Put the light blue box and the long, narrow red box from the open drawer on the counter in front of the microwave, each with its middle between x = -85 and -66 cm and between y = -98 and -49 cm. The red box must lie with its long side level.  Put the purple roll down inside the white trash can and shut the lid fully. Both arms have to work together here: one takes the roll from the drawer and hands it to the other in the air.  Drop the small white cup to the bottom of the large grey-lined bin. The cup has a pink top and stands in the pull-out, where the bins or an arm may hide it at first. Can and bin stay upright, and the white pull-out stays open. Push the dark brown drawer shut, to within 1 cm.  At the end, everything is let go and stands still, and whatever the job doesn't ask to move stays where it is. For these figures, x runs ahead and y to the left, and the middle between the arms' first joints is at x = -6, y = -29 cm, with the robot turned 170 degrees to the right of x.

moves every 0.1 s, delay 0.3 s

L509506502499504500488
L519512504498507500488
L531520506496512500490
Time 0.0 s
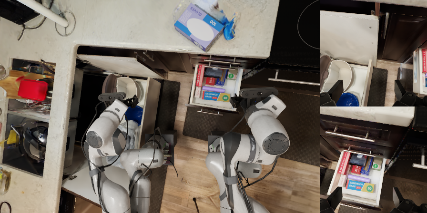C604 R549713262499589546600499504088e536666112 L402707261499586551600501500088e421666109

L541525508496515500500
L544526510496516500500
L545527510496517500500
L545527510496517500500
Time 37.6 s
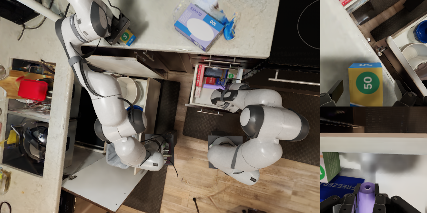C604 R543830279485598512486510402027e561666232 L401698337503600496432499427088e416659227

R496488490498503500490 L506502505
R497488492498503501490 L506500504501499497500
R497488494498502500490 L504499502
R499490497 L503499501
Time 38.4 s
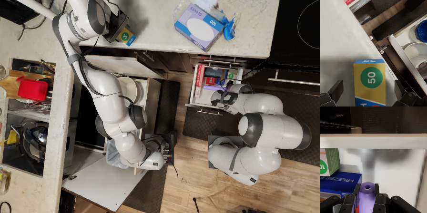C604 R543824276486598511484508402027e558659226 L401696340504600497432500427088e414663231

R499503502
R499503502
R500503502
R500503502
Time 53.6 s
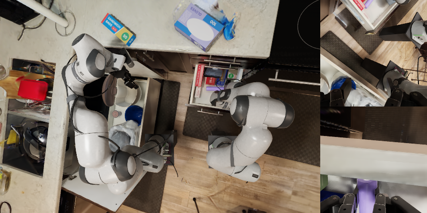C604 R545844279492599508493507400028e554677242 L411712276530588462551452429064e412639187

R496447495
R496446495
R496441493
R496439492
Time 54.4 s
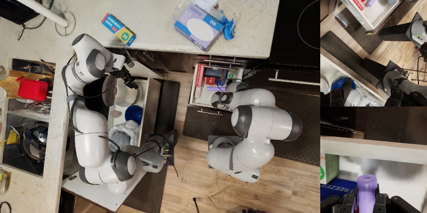C604 R546829278492599509494508401028e553663231 L411712276530588462551452429064e412639187

R489447491500499499490
R481447492501495499490
R479453492501494499490
R471459494502490499490 L500503499500498499500
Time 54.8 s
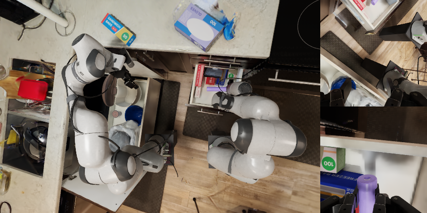C604 R545815276491599508495508400027e550652219 L411712276530588462551452429064e412639187

R467464495503487499490 L500505497499496499500
R461468496503484499490 L500507496499494499500
R458471497504483500490 L501510494498491498500
R457472499504482500490 L502512494499489497500
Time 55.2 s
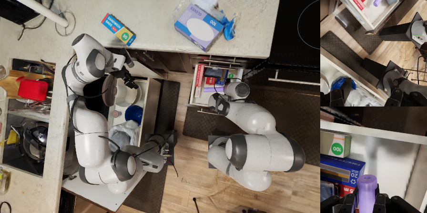C604 R536805276490599510503511401027e545646209 L411712276530588462551452429064e412639187

R458473499504482500490 L503514495499487496500
R458474500504482500490 L504516495499486496500
R457474500504482500490 L504516495499484496500
R457475501504482500490 L504517495500484495500
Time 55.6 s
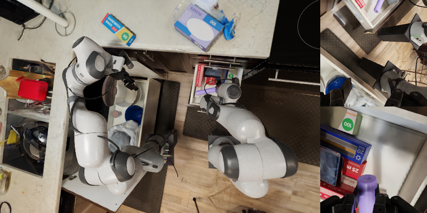C604 R522799276487598513521515403027e539643203 L410715273533586461554449433064e411639186

R454475502505482501490 L505517495500483495500
R451475503505481502490 L505517495500483495500
R449475504505481502490 L505516495500483495500
R448476504504481503490 L505516496500482495500
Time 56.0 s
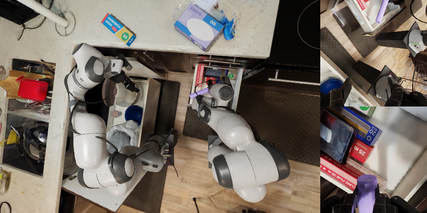C604 R510794276484598515538520409027e534641199 L410720271540584463560446441064e410638183

R447476505504481504490 L504516496500482495500
R448477504504482504490 L504515496500482495500
R447477504504482505490 L504515496500482495500
R446477504504482505490 L504515497500482495500
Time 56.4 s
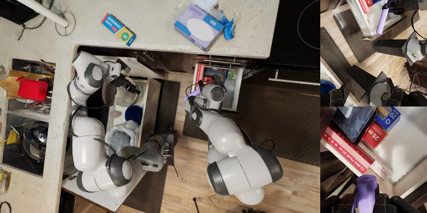C604 R499790276481597516552524418027e530640196 L410724268547582467565443449064e409638180

R447477503504482505490 L504514497500482495500
R446478503504481506490 L504514498500482495500
R444478503503481506490 L503514498501482494500
R446479502503482507490 L503513498501482495500
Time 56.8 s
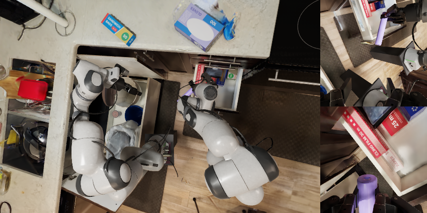C604 R485786277475596515565529430027e528640194 L410729266554579472568439459064e408638177

R444480502502481507490 L503514498501482495500
R442481502502481508490 L503513498501481495500
R444482502501482508490 L503512499501482495500
R443482502501481509490 L502512499501481494500
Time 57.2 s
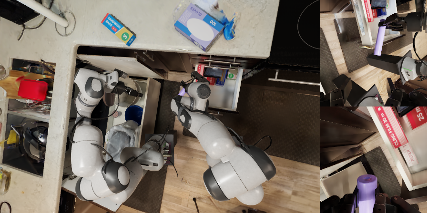C604 R472782277469594514576534444027e527640194 L410734263561577479570436469064e407638173

R442482501501480509490 L502512500501481494500
R446483501501481509490 L501511500501482495500
R445482501500480509490 L501512500501481495500
R443481500500479509490 L501512500501480495500
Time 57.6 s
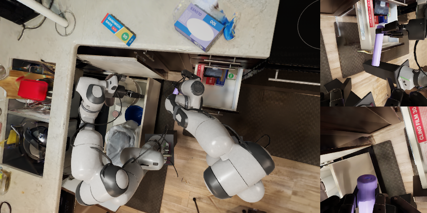C604 R459778278462592510583539459027e527641197 L410739261566574487571433479064e406638169

R448482500500481509490 L500510501501482495500
R448481499500481509490 L500510501501482495500
R451482498499482509490 L499509502501482495500
R453482498499483508490 L499508503501483496500
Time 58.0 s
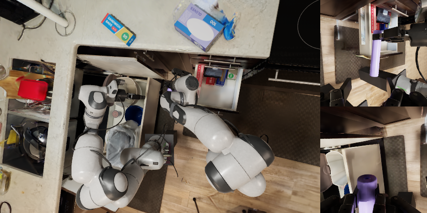C604 R446774278455589503586545475027e527643202 L411744259571571497570430488064e406638165

R460484498499486507490 L499505503501486496500
R465485498499488506490 L498503504502487497500
R469486497498489506490 L497501505502488497500
R472487497498490505490 L497501506501488498500
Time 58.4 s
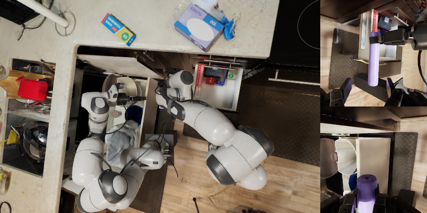C604 R434770278449586495586551491027e529645208 L411749258573568506568427497064e406639162

R474487497499491505490 L497500506501489498500
R476488497499492504490 L497500506501490498500
R477488496499492504490 L496500506501490498500
R478488496499493504490 L496500507501490498500
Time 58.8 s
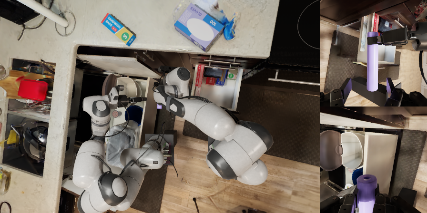C604 R430769277447584491585553496027e529647211 L411750257574566510567425500064e406639160

R479488497499493504490 L495499507501490498500
R482489497499494503490 L495498507501492498500
R484489497499495502490 L495497507501493499500
R486490496499496502490 L495496508501493499500
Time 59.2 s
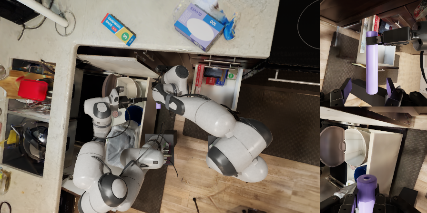C604 R426768277445583488583555501027e529648214 L412752257574565514566425502064e406639158

R487491496499497502490 L495496508501494499500
R488491496499497501490 L495496508501494499500
R489491496499497501490 L496497506500495500500
R490492497 L497498504500496500500
